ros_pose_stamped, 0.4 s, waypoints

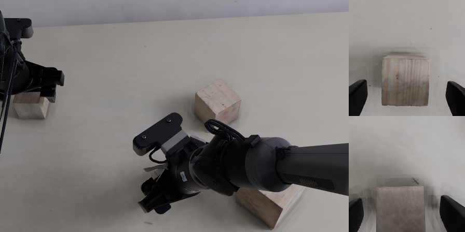R 331 1 21, 36 28 -89, 60 -80 0, 79. L 497 256 59, 25 -2 -97, -7 -100 0, 84. Camera -18 12 686, 59 -3 -81, -5 -100 0
right_pose: {position: {x: 0.3307, y: 0.0005, z: 0.0214}, orientation: {x: -0.922, y: -0.308, z: -0.222, w: 0.075}}
right_gripper: {position: 0.0792}
left_pose: {position: {x: 0.4973, y: 0.2560, z: 0.0587}, orientation: {x: 0.991, y: -0.034, z: 0.128, w: 0.007}}
left_gripper: {position: 0.0837}

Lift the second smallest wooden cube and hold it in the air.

right_pose: {position: {x: 0.3243, y: -0.0050, z: 0.0465}, orientation: {x: -0.921, y: -0.307, z: -0.225, w: 0.078}}
right_gripper: {position: 0.0791}
left_pose: {position: {x: 0.5050, y: 0.2566, z: 0.0389}, orientation: {x: 0.991, y: -0.035, z: 0.129, w: 0.007}}
left_gripper: {position: 0.0847}
